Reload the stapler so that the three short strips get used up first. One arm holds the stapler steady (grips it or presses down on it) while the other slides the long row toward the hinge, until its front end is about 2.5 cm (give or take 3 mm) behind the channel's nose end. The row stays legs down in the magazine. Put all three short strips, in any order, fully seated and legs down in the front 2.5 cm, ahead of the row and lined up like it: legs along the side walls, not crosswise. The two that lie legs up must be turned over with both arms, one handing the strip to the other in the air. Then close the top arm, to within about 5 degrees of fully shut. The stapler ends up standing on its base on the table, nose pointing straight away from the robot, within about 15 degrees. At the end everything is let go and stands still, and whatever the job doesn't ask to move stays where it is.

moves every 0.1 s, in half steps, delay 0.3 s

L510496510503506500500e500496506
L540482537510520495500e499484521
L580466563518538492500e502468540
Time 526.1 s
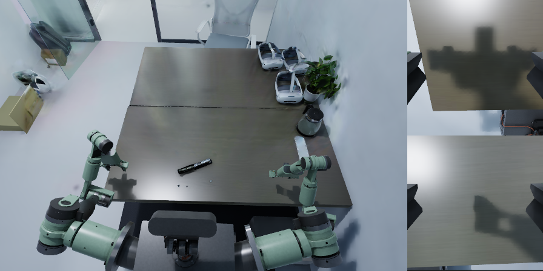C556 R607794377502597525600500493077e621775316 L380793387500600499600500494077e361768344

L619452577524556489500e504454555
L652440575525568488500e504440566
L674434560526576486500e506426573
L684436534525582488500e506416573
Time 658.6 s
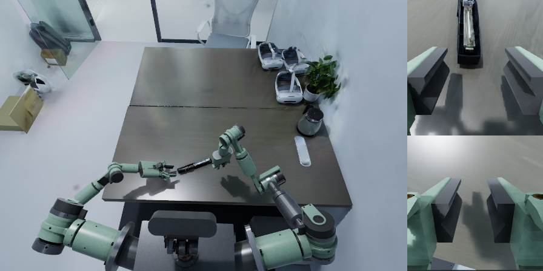C556 R524788390501599514592493538021e569758350 L459803390580556521533489406046e338771318

L509496505507498504500e506502503
L504498501e501500501
hold
hold
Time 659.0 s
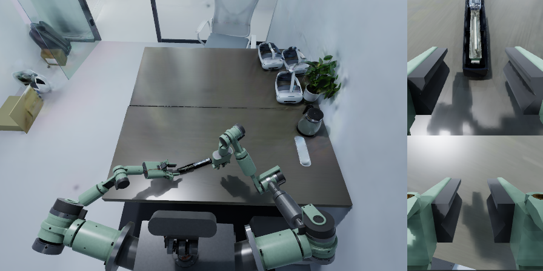C556 R524788390501599514592493538021e569758350 L463803392576558529536499407046e341772319

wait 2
L506518505e511508494
L517552511e533524479
L520556508e537526474
L511528500e518512487
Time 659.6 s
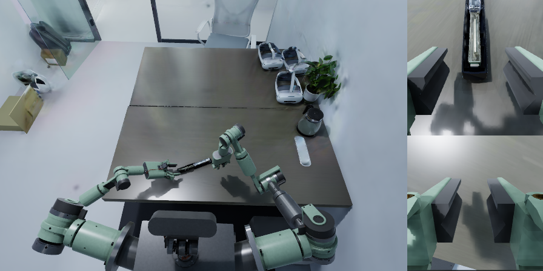C556 R524788390501599514592493538021e569758350 L464804393576558530536501407046e343773318

L504504498
hold
hold
hold
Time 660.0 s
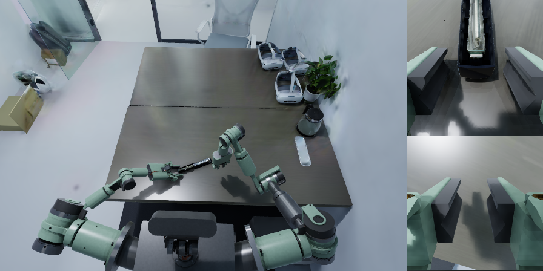C556 R524788390501599514592493538021e569758350 L466811394576558530536500407046e347776316

hold
L500500500500498500495
L500500500500498500495
L500502500500500500490
L500500500500500500490
L500500500500500500490
L500500500500500500490
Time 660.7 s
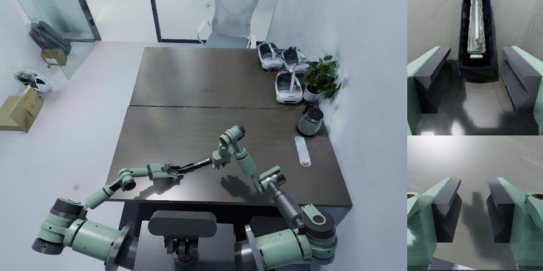C556 R524788390501599514592493538021e569758350 L466811394576558530537501407040e347776315

L500500500500500500490
L500500500500500500490
L500500500500500500490
L500500500500500500495
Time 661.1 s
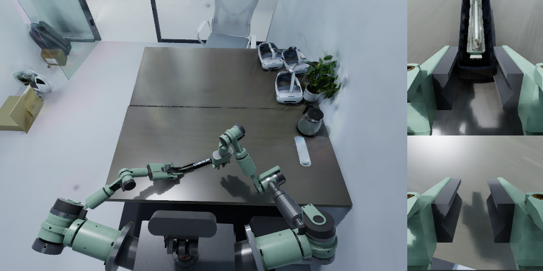C556 R524788390501599514592493538021e569758350 L466811393576558530537500407026e347776315

L500500500500500500495
L500488500497500506495
L500478500493500513505
L499476501495500514500
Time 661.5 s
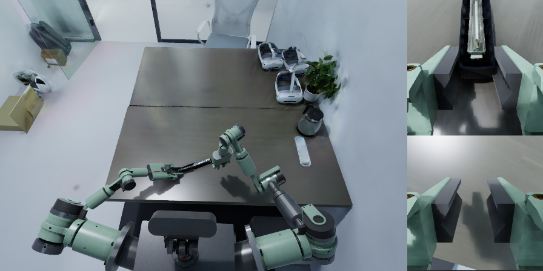C556 R524788390501599514592493538021e569758350 L467811393576558530537500407026e347776316

L498474496495496514500
L500476489494490516500
L502476486496488516500
L502480483494486516500
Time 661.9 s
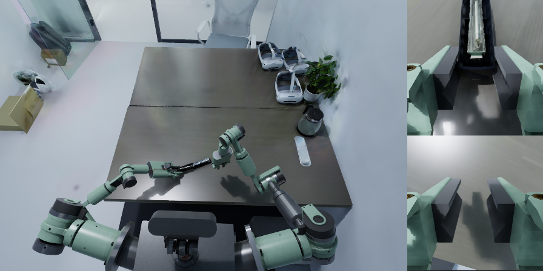C556 R524788390501599514592493538021e569758350 L466808393570566528538499407026e350775322

L504482481492484517500
L504486484493488513500
L504486484493488513500
L505482483491482516500
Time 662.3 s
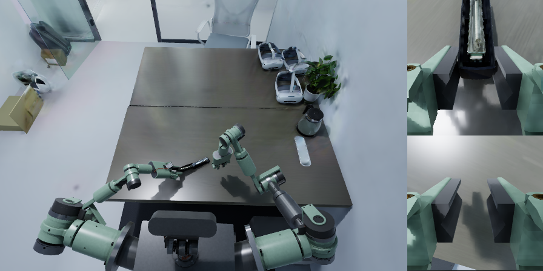C556 R524788390501599514592493538021e569758350 L466803389558575531548500412026e359776327

L507484487495488512500
L507484487492488512500
L505484483488480516500e587490529
L508486491493488510500e564494519
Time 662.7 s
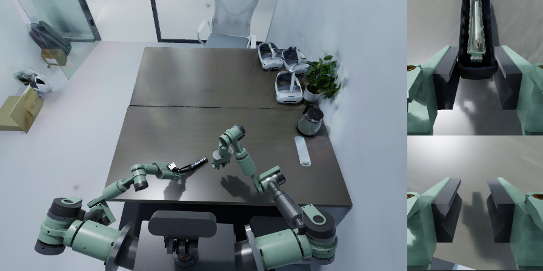C556 R524788390501599514592493538021e569758350 L467800386546583532557500418026e372776333

L511484488490488510500
L506482484485480516500
L512478484484480518500
L512478487482478516500
